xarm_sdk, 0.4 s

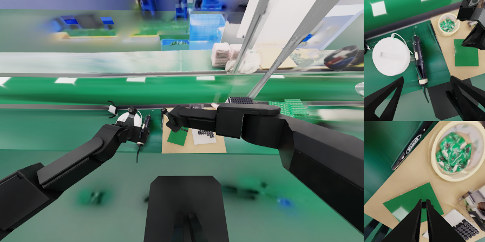R 519 60 33, 10 6 -99, 76 -65 4, 10. L 454 239 126, 47 -13 -87, -27 -96 0, 99. Base. Camera 216 27 632, 50 0 -87, 0 -100 0
right.set_servo_cartesian([519.0, 59.6, 33.2, 177.8, -6.3, 49.4])
right.set_gripper_position(81)
left.set_servo_cartesian([453.6, 238.5, 126.3, 179.8, -29.5, -15.4])
left.set_gripper_position(843)
base.move(0.0, 0.0, 0.0)

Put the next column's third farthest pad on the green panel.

right.set_servo_cartesian([519.7, 66.4, 36.1, 178.4, -6.7, 49.1])
right.set_gripper_position(71)
left.set_servo_cartesian([453.7, 238.5, 126.3, 179.8, -29.5, -15.4])
left.set_gripper_position(850)
